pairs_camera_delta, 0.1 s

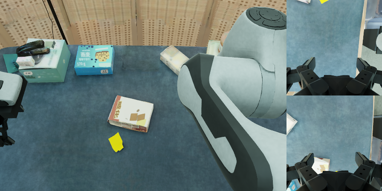R 182 40 645, -4 50 87, -8 86 -50, 85. L -337 79 604, 0 53 85, 2 85 -53, 85. Camera 860, 0 -52 -86

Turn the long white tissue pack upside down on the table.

R: position x=+10 y=-16 z=+18 rotation rx=+0.5 ry=+0.0 rz=+3.2
